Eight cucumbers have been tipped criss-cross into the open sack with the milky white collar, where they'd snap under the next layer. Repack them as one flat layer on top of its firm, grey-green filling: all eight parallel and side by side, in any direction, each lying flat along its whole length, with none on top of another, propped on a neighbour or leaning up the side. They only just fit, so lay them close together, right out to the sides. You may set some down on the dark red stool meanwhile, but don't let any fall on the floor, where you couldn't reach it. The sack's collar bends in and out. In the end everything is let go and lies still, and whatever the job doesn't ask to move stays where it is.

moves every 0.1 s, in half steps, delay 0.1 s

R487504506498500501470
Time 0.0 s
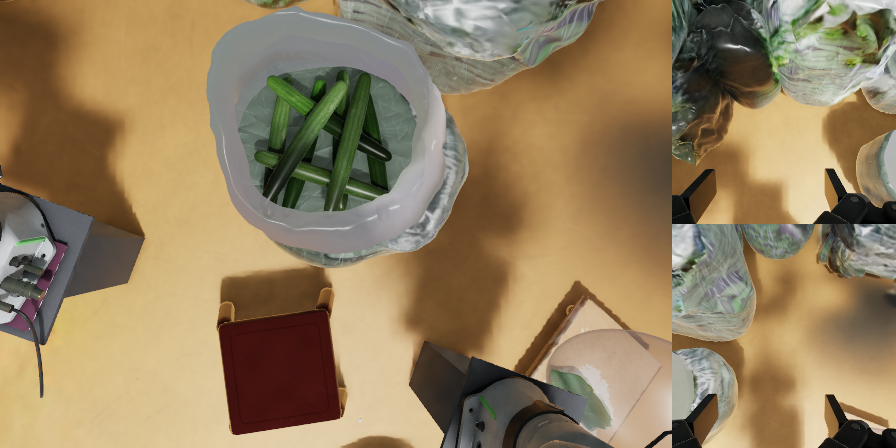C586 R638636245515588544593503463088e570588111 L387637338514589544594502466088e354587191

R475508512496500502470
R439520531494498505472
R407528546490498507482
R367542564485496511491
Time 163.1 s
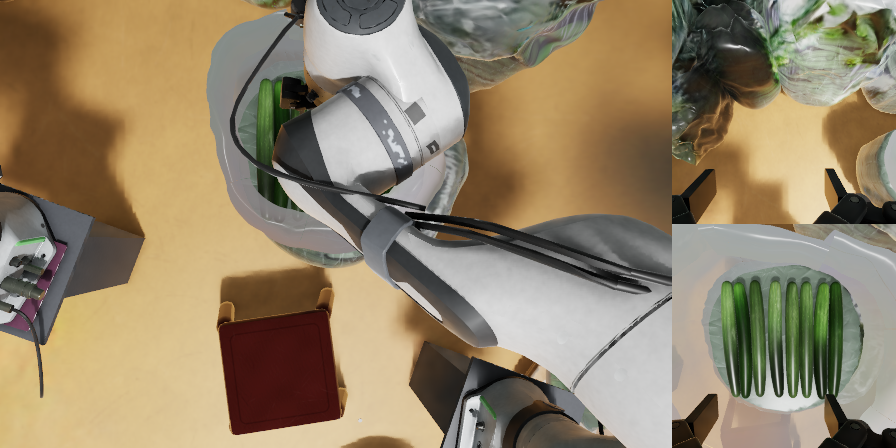C586 R510684294501600500600499497088e571571201 L387637338514589544594502466088e354587191

R499490498
R499492498
R499494498
hold
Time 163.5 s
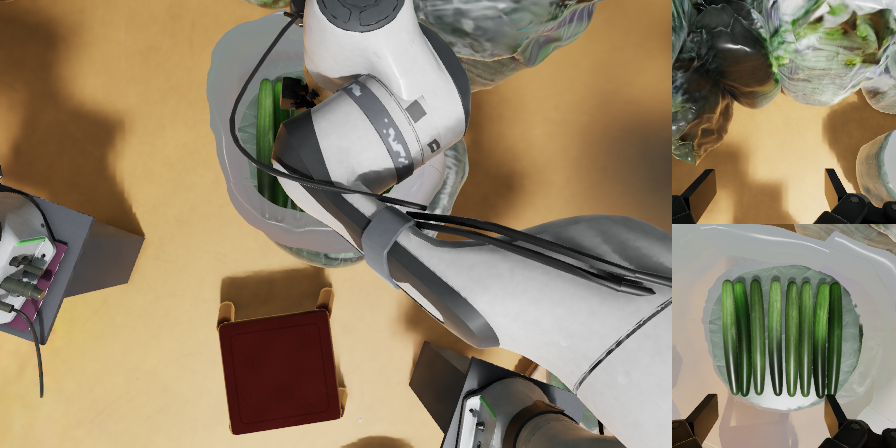C586 R510683294501600500600499499088e572571201 L387637338514589544594502466088e354587191

hold
hold
hold
hold
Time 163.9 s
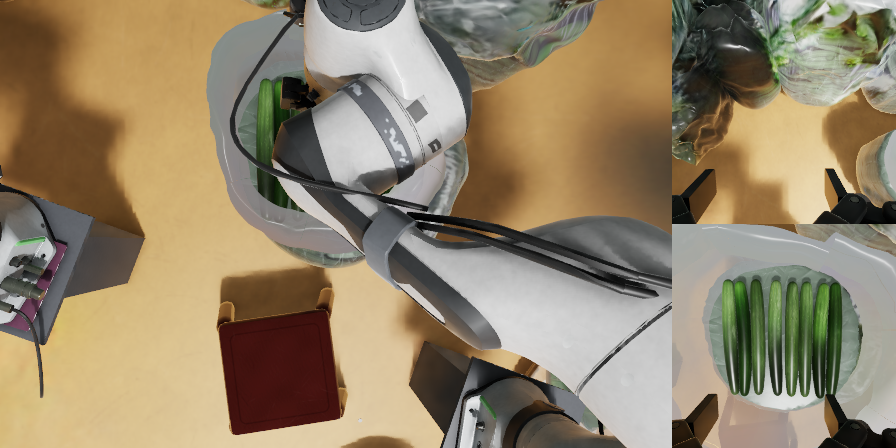C586 R510683294501600500600499499088e572571201 L387637338514589544594502466088e354587191

hold
hold
hold
hold
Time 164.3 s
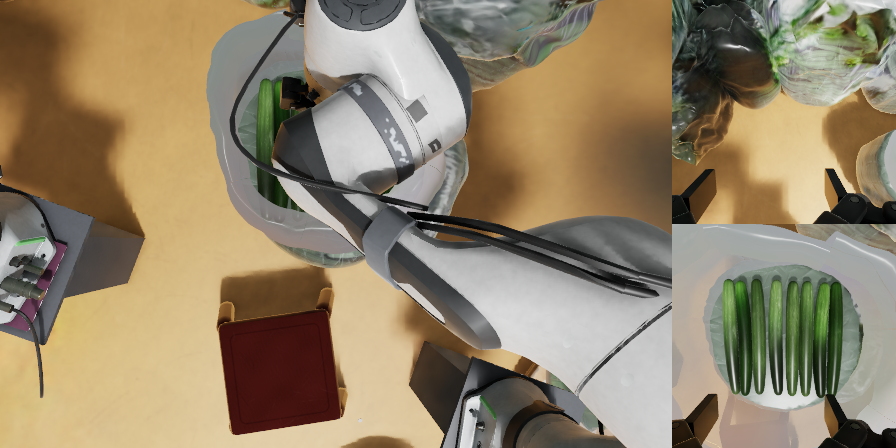C586 R510683293500600500600500499088e572571201 L387637338514589544594502466088e354587191

hold
hold
hold
hold
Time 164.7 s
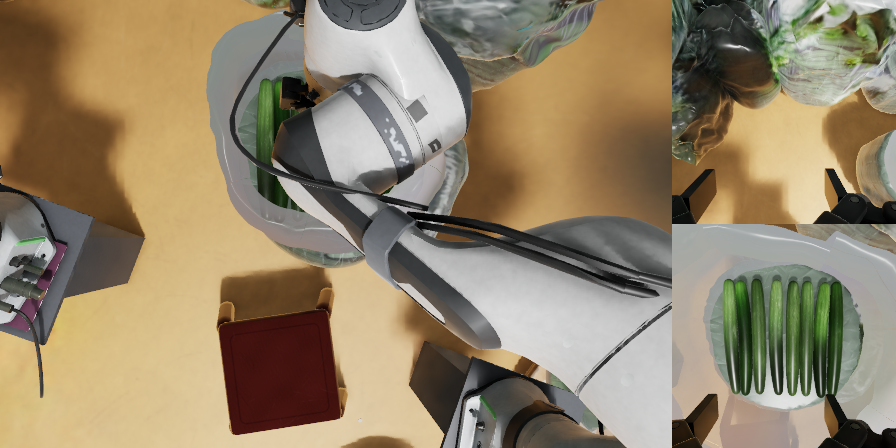C586 R510683293500600499600500499088e572571201 L387637338514589544594502466088e354587191

hold
hold
hold
hold
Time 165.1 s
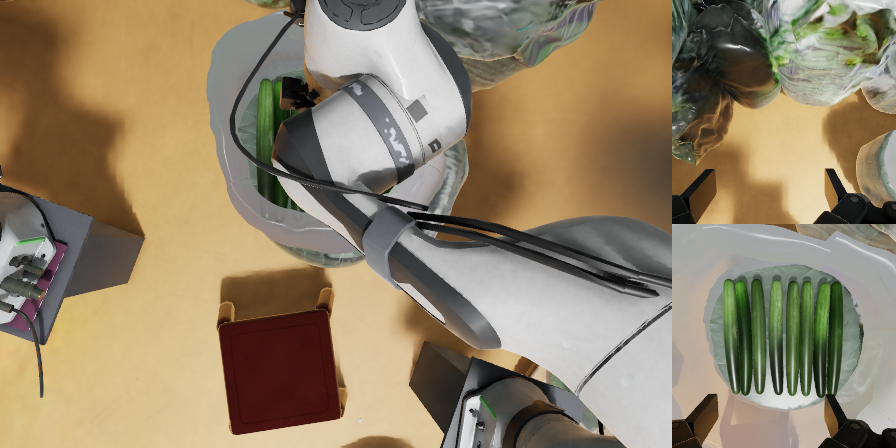C586 R510683293500600499600500499088e572571201 L387637338514589544594502466088e354587191

done
